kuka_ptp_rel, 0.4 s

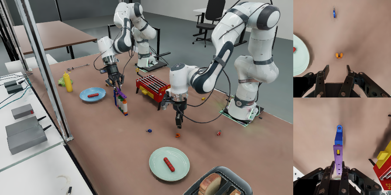R joints 19 33 17 -97 24 146 109, 591 -51 163, 4 50 -86, -100 9 0, 22. L joints -12 10 -4 -134 7 138 33, 469 405 100, -7 11 -99, -82 -57 0, 51. Camera 1126 908 806, -53 -65 -55, -78 63 0

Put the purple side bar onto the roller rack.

R: PTP_REL {A1 -0.07, A2 0.18, A3 0.09, A4 -0.03, A5 -0.02, A6 0.22, A7 -0.08}
R: GRIP(0.0)
L: GRIP(51.2)
